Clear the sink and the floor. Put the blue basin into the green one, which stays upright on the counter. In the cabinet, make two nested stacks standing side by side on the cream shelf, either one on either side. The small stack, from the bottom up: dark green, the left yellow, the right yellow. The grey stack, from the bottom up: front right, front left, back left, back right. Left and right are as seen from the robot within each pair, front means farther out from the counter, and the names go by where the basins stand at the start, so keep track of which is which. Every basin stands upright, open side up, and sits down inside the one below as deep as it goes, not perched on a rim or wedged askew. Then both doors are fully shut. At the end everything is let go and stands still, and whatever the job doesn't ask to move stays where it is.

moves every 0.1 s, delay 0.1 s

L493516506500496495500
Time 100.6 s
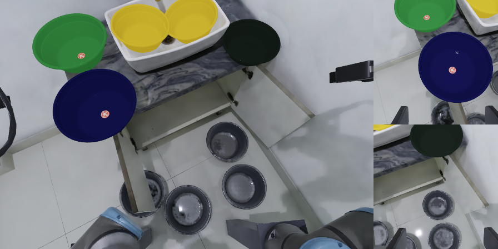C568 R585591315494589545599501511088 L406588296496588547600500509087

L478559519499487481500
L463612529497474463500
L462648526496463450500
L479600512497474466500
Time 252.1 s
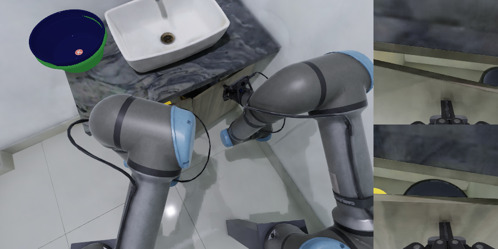C568 R547720392460557571582489556000 L467720351465556575586487549000

R495500503501503504500 L500501505500501504500
R494500504501503504500 L500501505500501504500
R495499503500502503500 L500501505500501503500
R495499503500502502500 L500502503500501503500
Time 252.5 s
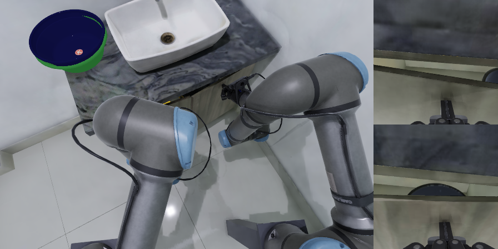C568 R546721393460555573585492553000 L467720353464554576587491548000

R496499502500502502500 L500502503
R496498503501502502500 L500501502500500502500
R497500502501501502500 L500501502500500502500
R497500502501501502500 L499501502
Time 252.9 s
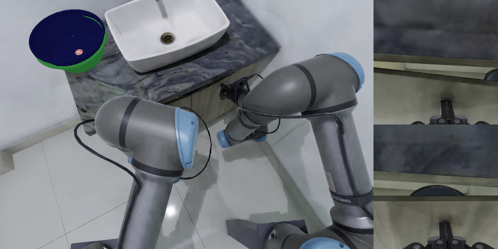C568 R544721394460554574586495550000 L467720354462553576588494548000

R497500502 L500502503500501502500
R496499502501501502500 L500501503500501502500
R497499503501501502500 L499501503
R496499502501502502500 L499501502500500502500
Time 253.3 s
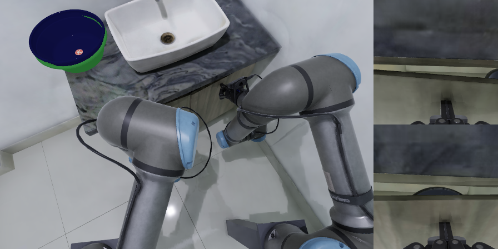C568 R543721394460552575587496549000 L467721355462552576588496547000

R497499502500502502500 L499501502
R497500502 L499502502500500503500
R497500502500501502500 L500501502
R497500502 L500501502500500503500
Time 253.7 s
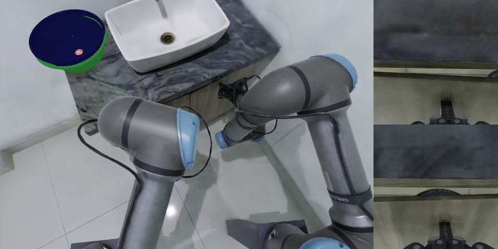C568 R543721395460551576588498547000 L467721356461551577588498547000

R497499502501501502500 L500501502
R498499502
R498499501
hold
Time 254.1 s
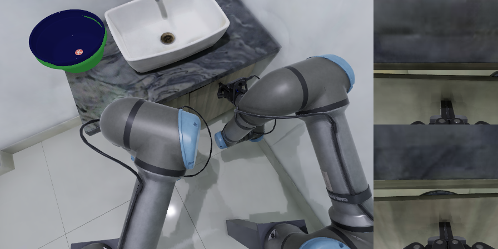C568 R542721395460550577589500546000 L467721357460550577588500547000

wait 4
R499500502 L499500501
R498500504 L499500503
R498500504 L498500504
R498501503 L498500504
R499501502 L498500502
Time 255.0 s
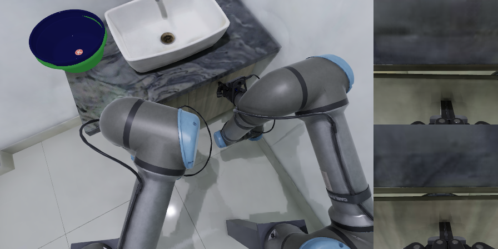C568 R541720397460550577589500547000 L467721357460550577588500547000

hold
hold
hold
R503501495 L502500495
R505501490 L505500490
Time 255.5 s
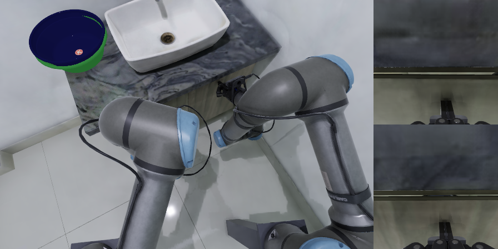C568 R541720397460550577589500547000 L467721358460550577588500547000

R507500486500500500540 L507499486500501500540
R508498487500500500540 L508497487500501500540
R508495488500500500540 L507495487500500500540
R506493489500500500540 L507493489500500500540
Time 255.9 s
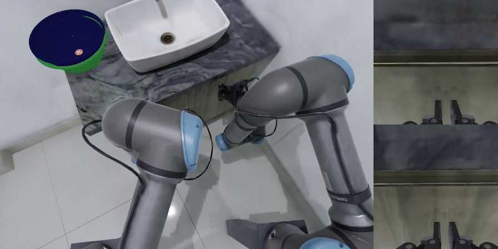C568 R543721392460550577589500546019 L469721353460550577589500546019

R504494493500500500535 L505495492500500500534
R504493493500500500524 L505494493501500500522
R505491492501500500512 L506492491501500500510
R505488490 L506489490
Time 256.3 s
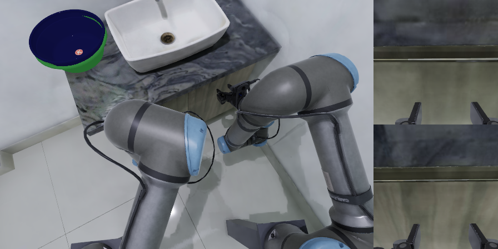C568 R545719389460551576589500546060 L470719350460550576589500546059

R505488492 L506487491
R504486494 L504486493
R503485495 L504485494
R502484497 L503485496
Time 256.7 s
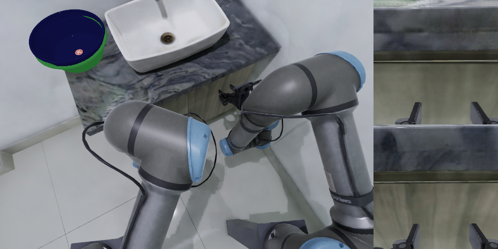C568 R547715386460550577589500546060 L472715347460550577589500546059

R502485498 L503486497
R501490499 L501491499
R500495499 L501495500
hold
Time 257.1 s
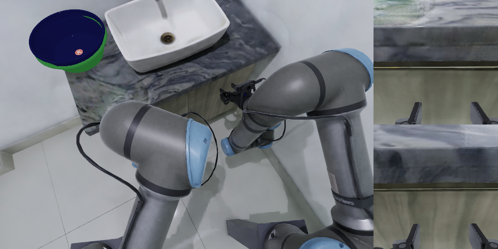C568 R547711385460550577589500546060 L472712346460550577589500546059

hold
hold
hold
hold
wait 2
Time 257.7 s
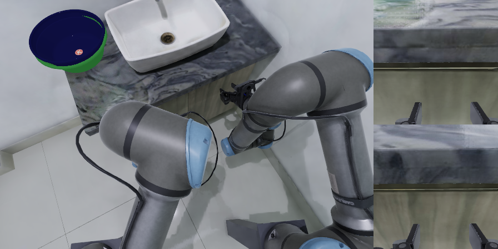C568 R547711385460550577589499546060 L473711346460550577589500546059

hold
hold
hold
hold
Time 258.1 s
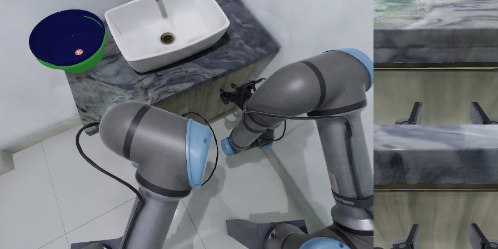C568 R547711385460550577589499546060 L473711346460550577589500546059

hold
hold
hold
hold
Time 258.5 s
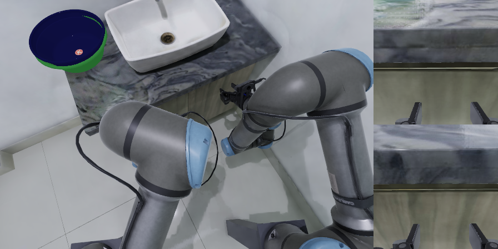C568 R547711385460550577589499546060 L473711346460550577589500546059

hold
hold
hold
hold
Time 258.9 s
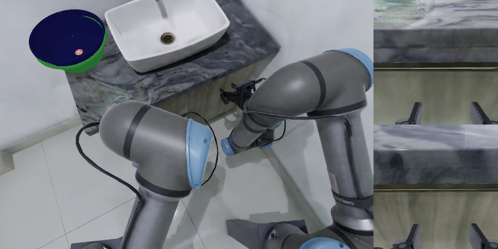C568 R547711385460550577589499546060 L473711346460550577589500546059

done
